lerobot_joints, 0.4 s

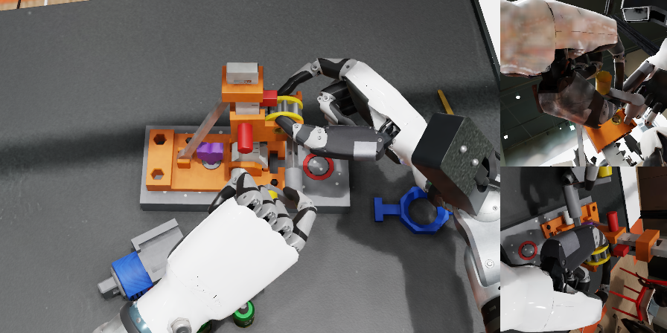R joints -31 -15 -2 34 -3 -9 29, 406 -37 160, 18 97 -17, 98 -18 2, 22, tips 11 86 182, 0 123 182, -11 82 116, -28 85 117, -46 87 119. L joints -45 43 -92 6 63 43 50, 324 -25 150, 80 -47 -37, 11 72 -68, 10, tips 6 -89 181, -4 -117 177, -16 -83 118, -33 -83 117, -51 -87 118. Camera 94 36 769, 39 -5 -92, -14 -99 0
{"right_j1.pos": -31.4, "right_j2.pos": -14.9, "right_j3.pos": -1.8, "right_j4.pos": 33.6, "right_j5.pos": -2.6, "right_j6.pos": -8.7, "right_j7.pos": 28.5, "right_grip.pos": 23, "right_thumb_x.pos": 10.6, "right_thumb_y.pos": 85.6, "right_thumb_z.pos": 182.2, "right_index_x.pos": -0.3, "right_index_y.pos": 122.8, "right_index_z.pos": 181.8, "right_middle_x.pos": -10.7, "right_middle_y.pos": 82.4, "right_middle_z.pos": 116.3, "right_ring_x.pos": -28.1, "right_ring_y.pos": 84.8, "right_ring_z.pos": 117.1, "right_little_x.pos": -46.0, "right_little_y.pos": 87.2, "right_little_z.pos": 119.0, "left_j1.pos": -44.9, "left_j2.pos": 43.5, "left_j3.pos": -91.9, "left_j4.pos": 6.4, "left_j5.pos": 63.3, "left_j6.pos": 43.4, "left_j7.pos": 49.9, "left_grip.pos": 11, "left_thumb_x.pos": 5.8, "left_thumb_y.pos": -88.7, "left_thumb_z.pos": 180.8, "left_index_x.pos": -4.1, "left_index_y.pos": -117.3, "left_index_z.pos": 177.1, "left_middle_x.pos": -15.6, "left_middle_y.pos": -83.2, "left_middle_z.pos": 117.6, "left_ring_x.pos": -33.0, "left_ring_y.pos": -83.3, "left_ring_z.pos": 116.8, "left_little_x.pos": -50.8, "left_little_y.pos": -87.1, "left_little_z.pos": 118.0}

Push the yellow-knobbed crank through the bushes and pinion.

{"right_j1.pos": -32.1, "right_j2.pos": -15.2, "right_j3.pos": -1.7, "right_j4.pos": 35.1, "right_j5.pos": -2.2, "right_j6.pos": -9.5, "right_j7.pos": 29.8, "right_grip.pos": 0, "right_thumb_x.pos": 10.6, "right_thumb_y.pos": 85.5, "right_thumb_z.pos": 182.2, "right_index_x.pos": -0.3, "right_index_y.pos": 122.7, "right_index_z.pos": 181.7, "right_middle_x.pos": -10.7, "right_middle_y.pos": 82.4, "right_middle_z.pos": 116.3, "right_ring_x.pos": -28.1, "right_ring_y.pos": 84.8, "right_ring_z.pos": 117.1, "right_little_x.pos": -46.0, "right_little_y.pos": 87.2, "right_little_z.pos": 119.0, "left_j1.pos": -46.3, "left_j2.pos": 45.9, "left_j3.pos": -91.8, "left_j4.pos": 4.3, "left_j5.pos": 64.9, "left_j6.pos": 45.4, "left_j7.pos": 46.4, "left_grip.pos": 0, "left_thumb_x.pos": 5.8, "left_thumb_y.pos": -88.2, "left_thumb_z.pos": 181.0, "left_index_x.pos": -4.0, "left_index_y.pos": -117.0, "left_index_z.pos": 176.9, "left_middle_x.pos": -15.6, "left_middle_y.pos": -83.2, "left_middle_z.pos": 117.6, "left_ring_x.pos": -33.0, "left_ring_y.pos": -83.3, "left_ring_z.pos": 116.7, "left_little_x.pos": -50.8, "left_little_y.pos": -87.1, "left_little_z.pos": 118.0}
